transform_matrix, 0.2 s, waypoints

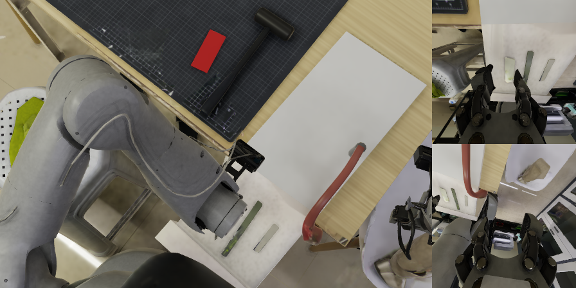R 470 -240 249, 0 -1 -100, 34 -94 1, 70. L 327 71 70, 23 0 -97, 0 -100 0, 41. Camera 205 15 1218, 17 13 -98, 60 -80 0
right matrix: 0.939 0.343 -0.001 0.470 0.343 -0.939 -0.007 -0.240 -0.004 0.006 -1.000 0.249; gripper: 0.070
left matrix: 0.973 0.000 0.229 0.327 -0.001 -1.000 0.002 0.071 0.229 -0.002 -0.973 0.070; gripper: 0.041

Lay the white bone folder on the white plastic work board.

left matrix: 0.962 0.001 0.273 0.337 0.002 -1.000 -0.005 0.101 0.273 0.005 -0.962 0.115; gripper: 0.042
